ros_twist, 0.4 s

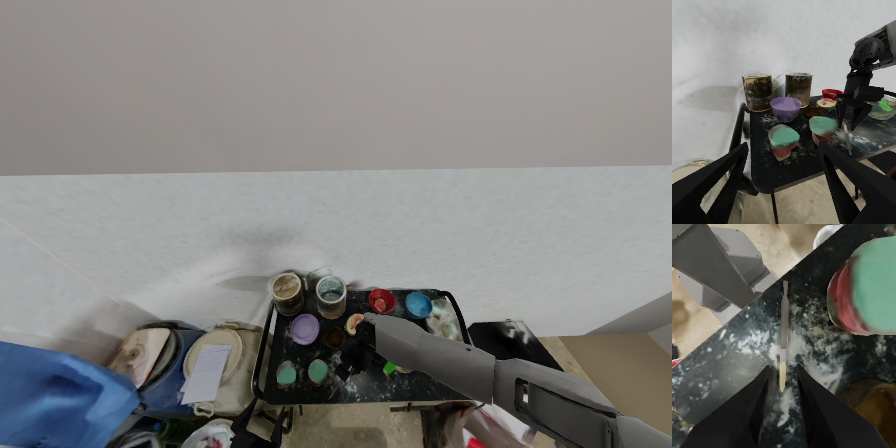R 369 10 15, -31 27 -91, 63 77 2, 33. L 258 248 107, 96 -28 -5, -28 -96 0, 84. Base. Camera 157 59 897, 74 0 -67, 0 -100 0

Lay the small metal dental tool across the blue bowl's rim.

right_twist: {linear: {x: -0.001, y: -0.011, z: 0.000}, angular: {x: -0.02, y: 0.01, z: 0.00}}
right_gripper: {position: 0.034}
left_twist: {linear: {x: 0.000, y: 0.000, z: 0.000}, angular: {x: 0.00, y: 0.00, z: 0.00}}
left_gripper: {position: 0.085}
cmd_vel: {linear: {x: 0.000, y: 0.000}, angular: {z: 0.000}}
